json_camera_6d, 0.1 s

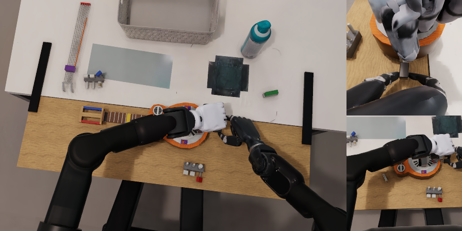R 155 49 1025, -71 13 70, 5 -97 23, 14, tips -16 97 166, -15 138 176, -33 104 137, -39 104 115, -53 104 115. L 118 35 972, -6 42 91, 99 -6 9, 25, tips 42 109 147, 41 161 145, 50 116 106, 63 116 91, 86 113 82. Camera 1038, 0 -20 -98
{"right": {"position": [0.155, 0.049, 1.025], "rotation": [-0.705, -0.200, -0.681, 0.052, -0.972, 0.231], "gripper": 0.014, "thumb": [-0.016, 0.097, 0.166], "index": [-0.015, 0.138, 0.176], "middle": [-0.033, 0.104, 0.137], "ring": [-0.039, 0.104, 0.115], "little": [-0.053, 0.104, 0.115]}, "left": {"position": [0.118, 0.035, 0.972], "rotation": [-0.088, -0.907, 0.413, 0.994, -0.057, 0.088], "gripper": 0.025, "thumb": [0.042, 0.109, 0.147], "index": [0.041, 0.161, 0.145], "middle": [0.050, 0.116, 0.106], "ring": [0.063, 0.116, 0.091], "little": [0.086, 0.113, 0.082]}}

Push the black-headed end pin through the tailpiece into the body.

{"right": {"position": [0.155, 0.049, 1.025], "rotation": [-0.705, -0.200, -0.681, 0.052, -0.972, 0.231], "gripper": 0.000, "thumb": [-0.016, 0.097, 0.166], "index": [-0.015, 0.138, 0.176], "middle": [-0.033, 0.104, 0.137], "ring": [-0.039, 0.104, 0.115], "little": [-0.053, 0.104, 0.115]}, "left": {"position": [0.118, 0.032, 0.964], "rotation": [-0.092, -0.906, 0.414, 0.994, -0.061, 0.087], "gripper": 0.029, "thumb": [0.042, 0.109, 0.147], "index": [0.041, 0.160, 0.145], "middle": [0.050, 0.116, 0.106], "ring": [0.063, 0.116, 0.091], "little": [0.086, 0.113, 0.082]}}
